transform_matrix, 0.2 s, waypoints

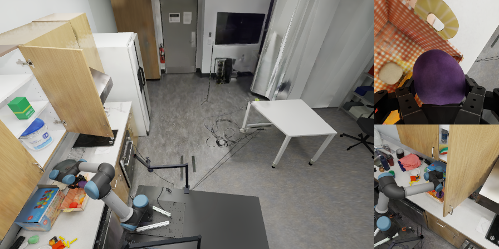R 562 -237 350, -32 -25 -91, -71 -57 41, 62. Camera -315 737 1821, -7 -76 -65, -100 9 0
matrix: 0.623 -0.714 -0.320 0.562 -0.782 -0.570 -0.250 -0.237 -0.004 0.406 -0.914 0.350; gripper: 0.062

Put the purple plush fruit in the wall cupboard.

matrix: 0.629 -0.713 -0.309 0.561 -0.777 -0.576 -0.253 -0.236 0.002 0.399 -0.917 0.354; gripper: 0.022
